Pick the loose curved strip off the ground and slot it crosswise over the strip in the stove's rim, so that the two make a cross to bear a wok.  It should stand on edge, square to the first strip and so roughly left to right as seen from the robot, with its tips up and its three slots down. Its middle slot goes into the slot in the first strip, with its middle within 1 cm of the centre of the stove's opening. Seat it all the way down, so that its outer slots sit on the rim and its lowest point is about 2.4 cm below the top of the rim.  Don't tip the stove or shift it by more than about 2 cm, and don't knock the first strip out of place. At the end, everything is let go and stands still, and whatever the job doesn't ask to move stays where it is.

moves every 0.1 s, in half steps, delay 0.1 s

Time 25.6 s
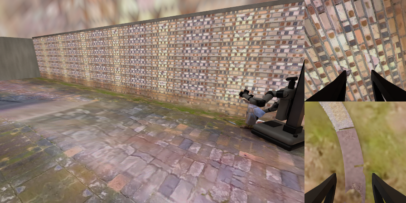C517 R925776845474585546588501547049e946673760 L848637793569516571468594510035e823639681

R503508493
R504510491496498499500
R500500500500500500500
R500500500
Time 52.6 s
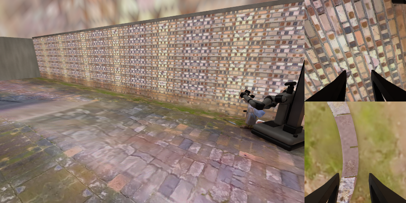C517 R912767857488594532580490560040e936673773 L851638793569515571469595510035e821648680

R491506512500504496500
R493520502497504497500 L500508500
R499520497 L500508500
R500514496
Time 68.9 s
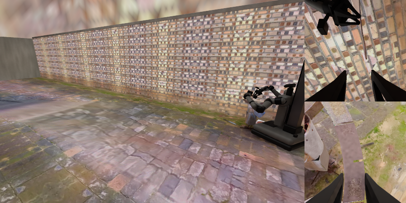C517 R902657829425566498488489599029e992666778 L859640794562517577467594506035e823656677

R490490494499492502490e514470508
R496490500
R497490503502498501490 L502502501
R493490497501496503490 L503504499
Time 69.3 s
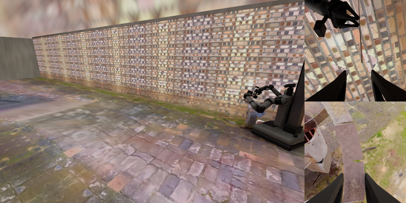C517 R899654827424565494483488598029e993662779 L860640794562516577468594507035e823656677

R494494498 L503504499
Re510484502
Re511484500
R506502507
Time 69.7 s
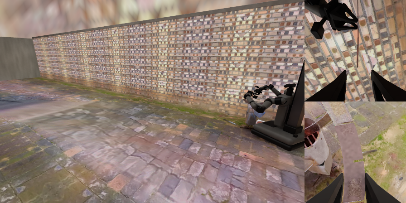C517 R898653826424564492480488597029e993661780 L860641794562516577468594507035e823656677

R505502508
R503502508
R502502505
R503502503
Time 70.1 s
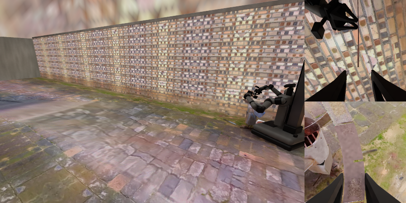C517 R898653826424564492481489597029e994660780 L860641794562516577468594507035e823656677

hold
hold
hold
hold
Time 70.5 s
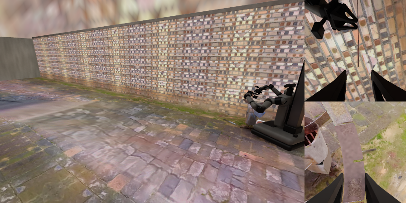C517 R898653827424565493481488597029e994659780 L860641794562516577468594507035e822655678

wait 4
L512506518500500500494
L526510538501500503494
L537512544
L537502542502502507500
L521500523
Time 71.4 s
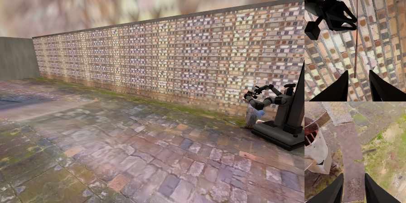C517 R898653827424565493481488597029e994659780 L865644801562515577470595506029e820647681

L518496520502502507500
L520496527
L522498528
L509482521506500502500
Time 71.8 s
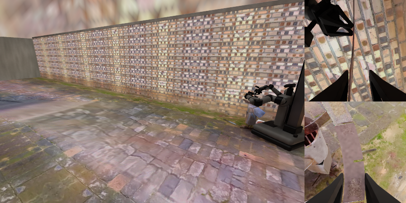C517 R898653827424565493481488597029e994659780 L870646805563517576469595505029e818640687

L507498516501500503492
L507508516499498504492
L509506514499500502495
L508502514
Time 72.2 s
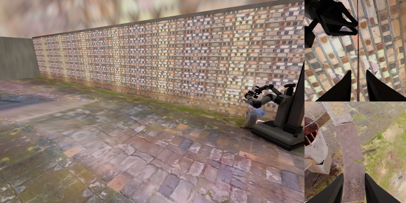C517 R898653827424565493481488597029e994659780 L872644808563516576468595507021e819646690

L505504515
L506506513
L506508513
L501506509
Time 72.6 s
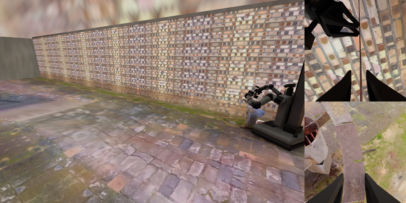C517 R898653827424565493481488597029e994659780 L874644811563515576468595507021e819649693

L499506504e499492502
L495506502e498490499
L493504502
L492502503
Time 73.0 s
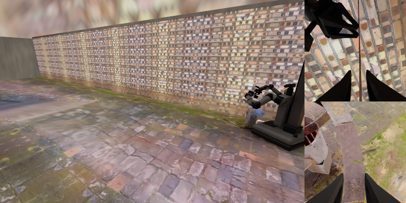C517 R898653827424565493481488597029e994659780 L875645811563516576468595507021e819649694

L495502502
L496502500
hold
hold
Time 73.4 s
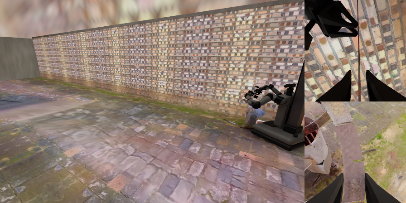C517 R898653827424565493481488597029e994659780 L874645811563516576468594507021e819649694

hold
hold
L500502500500500500478
L500502500500500500478
